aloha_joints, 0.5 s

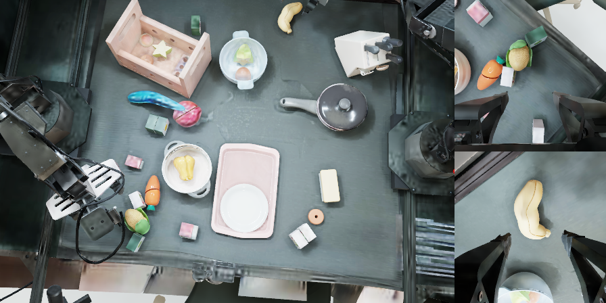R joints -46 31 -14 1 72 76, 342 -115 75, 0 0 -100, -52 -86 0, 56. L joints -42 -19 48 -3 47 8, -184 273 102, -20 -16 -97, -65 76 1, 61. Camera -229 14 939, 21 1 -98, 8 -100 1
[-0.736, -0.337, 0.830, -0.050, 0.816, 0.144, 0.98, -0.795, 0.538, -0.239, 0.013, 1.255, 1.332, 0.90]

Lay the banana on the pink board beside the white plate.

[-0.736, -0.337, 0.830, -0.050, 0.816, 0.143, 0.99, -0.814, 0.577, -0.254, 0.015, 1.237, 1.329, 0.89]
